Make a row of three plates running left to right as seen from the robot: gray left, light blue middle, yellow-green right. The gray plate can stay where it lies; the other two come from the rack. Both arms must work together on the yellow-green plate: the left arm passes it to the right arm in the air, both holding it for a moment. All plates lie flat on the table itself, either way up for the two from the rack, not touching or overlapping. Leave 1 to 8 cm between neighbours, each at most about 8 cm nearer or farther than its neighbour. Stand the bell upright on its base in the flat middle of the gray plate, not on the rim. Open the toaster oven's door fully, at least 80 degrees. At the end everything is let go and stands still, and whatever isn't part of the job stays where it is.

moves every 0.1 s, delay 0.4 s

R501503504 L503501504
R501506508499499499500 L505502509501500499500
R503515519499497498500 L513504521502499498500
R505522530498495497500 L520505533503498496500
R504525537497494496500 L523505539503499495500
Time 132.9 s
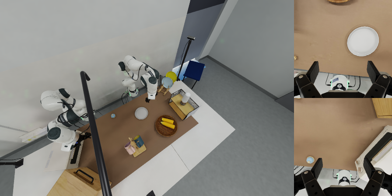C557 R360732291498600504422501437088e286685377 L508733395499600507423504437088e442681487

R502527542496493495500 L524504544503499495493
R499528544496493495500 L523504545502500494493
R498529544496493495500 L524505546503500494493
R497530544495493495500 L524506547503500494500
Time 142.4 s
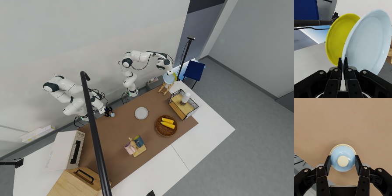C557 R376807385534594490466502406055e260687422 L582745516534584543452554431006e441680505

R500503499 L499491501501502503495
R500503499 L499491501501502503495
R500503499 L500492501501502503495
R500503499 L500495501
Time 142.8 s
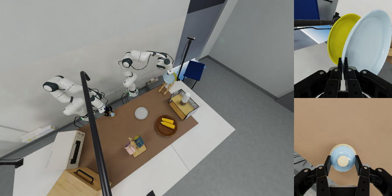C557 R376805386534593490466502406055e258688423 L582743517534584543452554431006e441680505

R500502499 L501498501
hold
L501501500
L502502500
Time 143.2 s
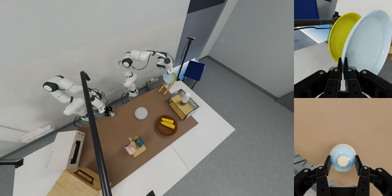C557 R376806386534593490466502406055e259688423 L581741517533585542449553432006e441680505

L502501500
L502501501
hold
hold
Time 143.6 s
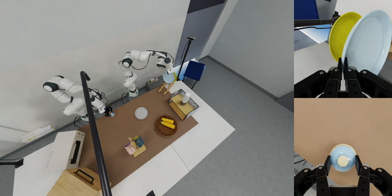C557 R375806386533594490466502406055e259688423 L581741517532585542449553433006e441680505

hold
hold
hold
hold
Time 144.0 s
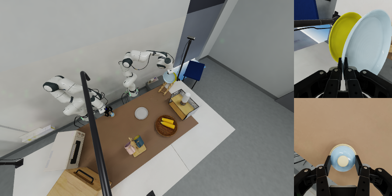C557 R375806386533594490466502406055e259688423 L582741517532585543449553433006e441680504

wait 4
R505500500 L497500496
R510500501 L495500493500501501495
R523501502 L488501486499502502495
R534502502 L481501480498503504495
R544504503 L474501475498504505495
R550505505 L470500472497505506495
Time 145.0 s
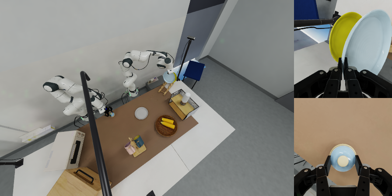C557 R376806386534593490466502406055e261687423 L582741516532585543449553433006e441680504

R553506507502502501490 L467500471497506506495
R555506509503502501490 L466501472497506506495
R555505510503502500490 L465502472497506506495
R555504511503502500490 L465502473497505506495
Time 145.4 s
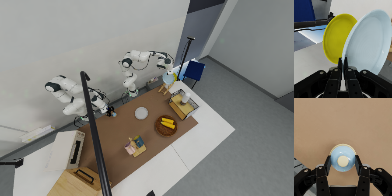C557 R384805385535593489468500405055e267686421 L579742511530586541445550433006e441680505

R549505511504502500490 L465503473497505506495
R540502511504502499490 L473502482498504504495
R534498511505502498490 L473503482498504504495
R529498512505502499490 L479503489499503503495
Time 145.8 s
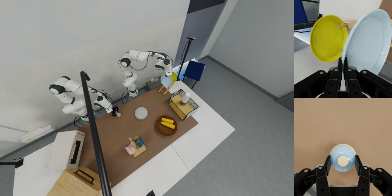C557 R399806385534593487468499405055e282685414 L572742502526589537439545434006e438680506

R535499512503502499490e526511521 L476505485499504504495
R540502512e534516540 L473507481498505505495
R544508510498501503490 L469511476498505506495
R545515507496501505490 L467513474497505506495
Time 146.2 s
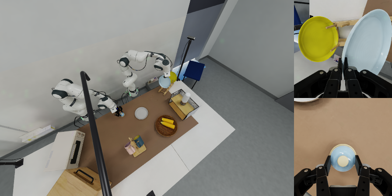C557 R411806386534593489468501405055e292685403 L566742495523591534435540435006e435680507

R546519506495501506490 L466514474498505506495
R548519506496501506490 L466514474498505506495
R549519506497501506490 L466514475498506506495
R551518507498500505490 L466513475497506506495
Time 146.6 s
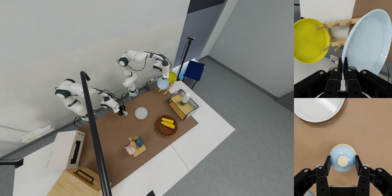C557 R423802389539592494467508406055e298687406 L561744488520593531431535437006e434680508

R552517508498500505490 L466513476497505506495
R552517509499500505490 L467513476497505506495
R552518510499500505490 L467514476498505506495
R553518511500500504490 L467514476498505506495
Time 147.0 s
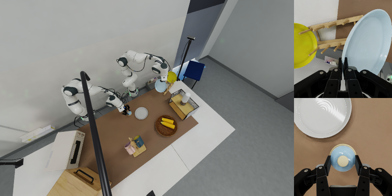C557 R437802389538592491466505406055e309694415 L553748479515595527426529440006e433680508

R552519511500500504490 L468514477498505505495
R548519511500500504490 L470512480498505505495
R539519510500500504490 L475510486499504504495
R533518511501500504490 L478508489499503503495
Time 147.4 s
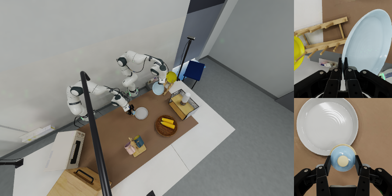C557 R451802390537592490466503406055e319702419 L546752470509597523421522442006e432680509

R528517511501501504490 L480507492499503502495
R524516512502501504490e523531503 L482506493499502502495
R521516512502502504490 L483505495
R517516511502502504490 L485504497500502502495
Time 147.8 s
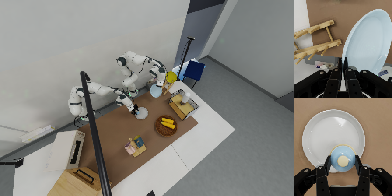C557 R464803390537592489467502406055e328710420 L540756463505598521418516445006e432680508

R513516510501501503490 L486503499
R511515509501502503490 L487503499
R510515509501502503490 L488503499500501501495
R510514509502502504490 L488504499
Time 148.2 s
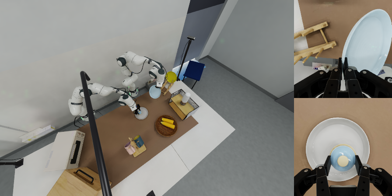C557 R470803391536593490468502405055e333715420 L537757459503598519416514447006e432680508

R509514509502502504490 L488503499500501501495
R506515509502502504490 L490503501
R504515509502502503490 L491502502
R501516510502503503490 L492501504
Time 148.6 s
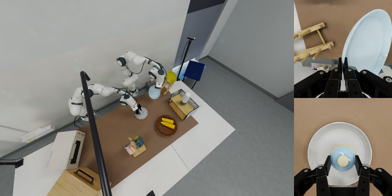C557 R474804391537592489468501405055e335719420 L535758457502598519416512448006e432680508

R500516511502503503490 L492501504
R500515510502503503490 L492501504
R500514510503503503490 L493501504
R500513509502502503490 L496500504
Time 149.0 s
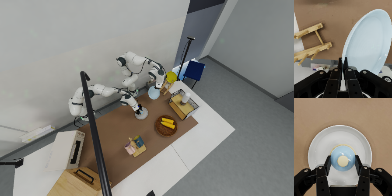C557 R475803391537592489469501405055e337720419 L534759456502598519415511448006e432680508

R501509506 L498500503
R501504503 L500500503
L502500502
R500498499 L502500501
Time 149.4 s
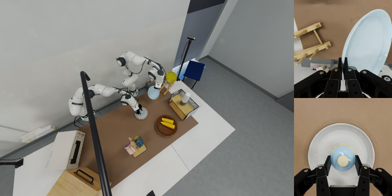C557 R475806392535593489467501405055e337722420 L532759457501598519415511449006e431680509

R499498499 L502500501
R499499500 L502500500
R498499501 L502500500
R498499502 L502500500
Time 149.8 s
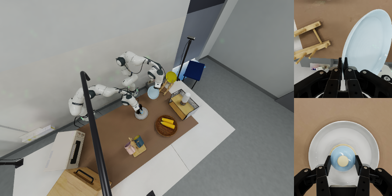C557 R476808394533594489466501406055e339723420 L532759457501598519415511448006e430680510

R498499501 L502500500
R498499501 L502500500
R498499501 L502500500
R498499501 L502500500
R498499501 L502500500
R498499500
R498499500
R498499500
R498499500
R498500500
R498501500
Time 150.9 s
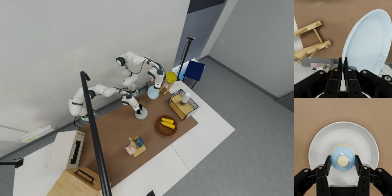C557 R476807393533594490466502406055e339723419 L532759458502598519415512449006e430680510

R498501500
R498501500
R498501500
hold
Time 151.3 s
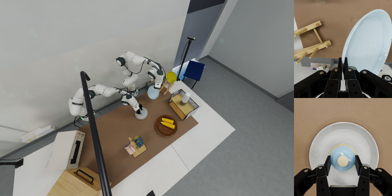C557 R476807394534594490466502406055e338723419 L532759458502598519415512449006e430680510

hold
hold
hold
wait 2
R501504499
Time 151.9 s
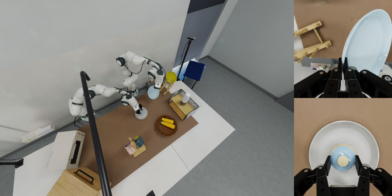C557 R475807394533594490466502406055e338723420 L532759458502598519415512448006e431680509

R501509499
R501518499
R502525499
R504524498
R507521497
R509514496499501497490
R510509496500501497490
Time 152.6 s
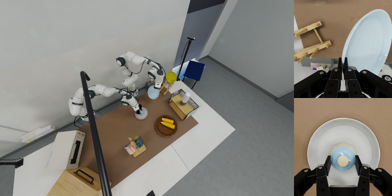C557 R474810394532594490467502406055e338723420 L532759458502598519415512448006e431680509

R510507497500501497525
R510507497500501497525
R510506497500500497525 L499501498
R510505496500500497520 L498501497
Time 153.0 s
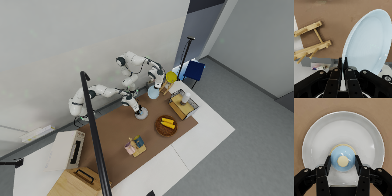C557 R473814394531594490467501406055e339724420 L532759458502598519415512448006e431680509

R506493495499501498507 L488505486498502503495
R503480494 L478508475497504506495
R502476494 L476509473497505506495
R491475488499504501500 L471511469497506508495
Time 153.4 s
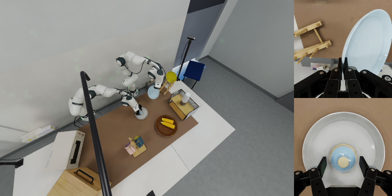C557 R473814394532594490467502406076e339724420 L532759458502598519415512448006e431680509

R479479482499506504500 L466512467496507509495
R467483477498508507500 L462513465496507510495
R459486473498510508500 L460513464496508511495
R454488472498511509500 L459513464496509512495
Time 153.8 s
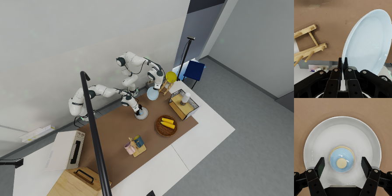C557 R474811393534594490466502406080e338723420 L529760452500598517414508450006e431680509

R452489472498512509500 L459513465496509512495
R451490472498512509500e481480508 L459513465496509512495
R451490472498513508500e481481508 L459513465496509512495
R452490473498513508500 L460512466496509512495
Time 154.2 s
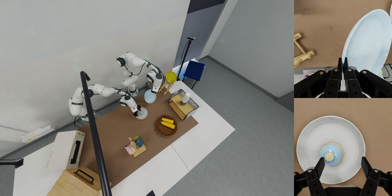C557 R468806386529595487461499408080e335718420 L521763441493599513411500454006e433680507

R452490473498513508494 L460511466496510512495
R452489473498513508494 L461511465496510511495
R453489472498513508494 L462510464496510511495
R453488472498513508500 L463510463496509511495
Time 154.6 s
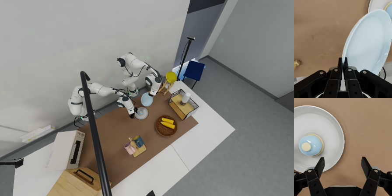C557 R456804377520597483453495412080e331713421 L511767430485598510409490460006e435680504

R453488473498513508500 L464510462496509511495
R454488473498512508500 L465511462496509511495
R454487473497512508500 L467514463496509510495
R454487473497513508500e488490503 L468517463496508509495
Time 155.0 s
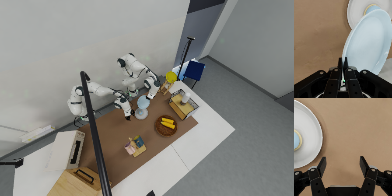C557 R444802368511597480445489417074e327709421 L501771420477597508408481467006e437680501

R455487473497513508500e489491504 L469520463495508509495
R456487473497513507495 L469521463495507508495
R456487473497513507495 L469522464495507508495
R456487473497513507500 L469522464495507508495
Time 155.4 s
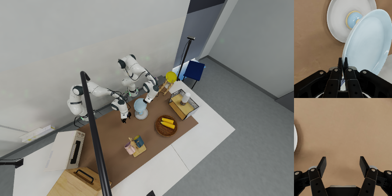C557 R431800359502598478439484422074e324705420 L491775410469595507408471473006e439680495

R456486473497513508500 L469523464495507508495
R457485473496513508500 L469523464495507508495
R458485473496513507500 L469523464496507508495
R458485473496513507500 L469523463496507508495
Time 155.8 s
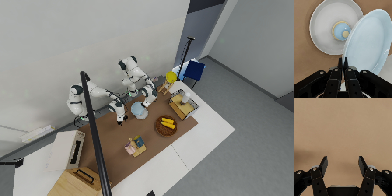C557 R419798350493597477433478429069e321703420 L483782400463593506409464479006e442681488

R457485473496513507500 L470523463495507508495
R457485473496513507500 L470523463495507508495
R458485473496513508500 L470523463495506508495
R458485473496513508500e500500500 L470522463495506508495
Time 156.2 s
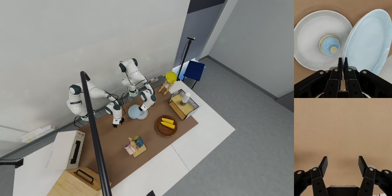C557 R407795341483596477429472436069e320702419 L474789390457590505411458485006e444682481

R459485473496512508500 L470522462495506508495
R459484470495513508494 L469522462495507508495
R459484468495513508494 L469523462495507508495
R459484467494513508495 L469523462495506508495
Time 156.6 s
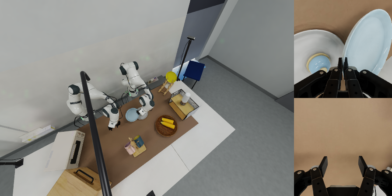C557 R395793333474594478425466443069e319701418 L466797380451587505413452490006e447685472

R459484467494513509500 L474526467496505507495
R458484467493513509500 L478528471496505506495
R459484467493513510500 L482529475496504505495
R458484467493513510500 L487526482496503504495
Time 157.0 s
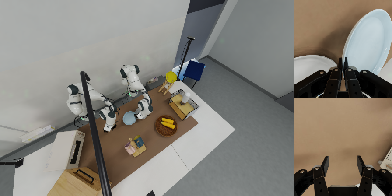C557 R383791325466592480423461450063e319700416 L457804371446584505416446496006e449690463

R458484466493513510500 L491522487497503503495
R459483466492513510500 L494518492497502502495
R459483466492513511496 L496510494497502502495
R459482467493512511500 L495503495497501502495
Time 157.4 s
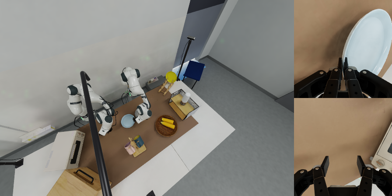C557 R371789317458589483421455458064e320700413 L452813363442581505418442500006e451695454

R459481467493512511500 L495501495497501502495
R460480467493512511500 L494500496498501502516
R460479466493512511500 L493499496498501502516
R461478466493512511500 L492498497498501501516
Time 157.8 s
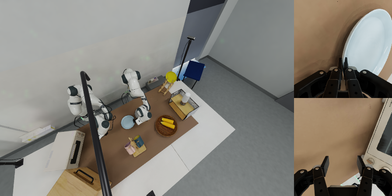C557 R359787308450586486421449467062e322701410 L451819362441581506419441501006e452698451

R465477468493511511500 L496498497498501501507
R469478471493510511500e522520489 L499497499
R475479475494508510500 L500495499
R480480479494507510500 L501494499
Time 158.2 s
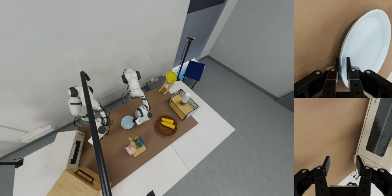C557 R347786299443582490422443476059e325702406 L450818361441580505420440502018e452698451

R484481482495505509500 L502493500
R488482484496504508500 L502492500
R492483487496503507500 L501493501
R494484488497503507500 L502491502
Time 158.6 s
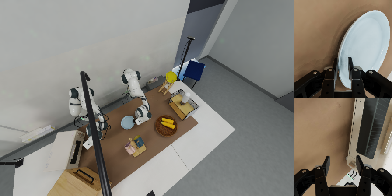C557 R337784292438579493423438484059e328704402 L450818361441580505420441502022e452698451

R494484489497503507500 L503489502
R494484489497503507500 L504487503
R494485488497502507500 L504486504
R494485488497502506500 L504485505
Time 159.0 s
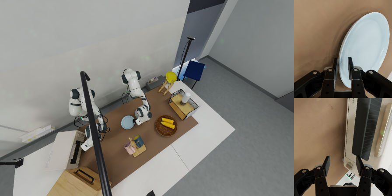C557 R334783289436577494424436487059e329706401 L451817360441581504419441502022e452698451

R496486490497502506500 L502487505
R498487491497502505500 L500488506
R499487493497501505500 L499490507
R500487493497501505500 L498491507
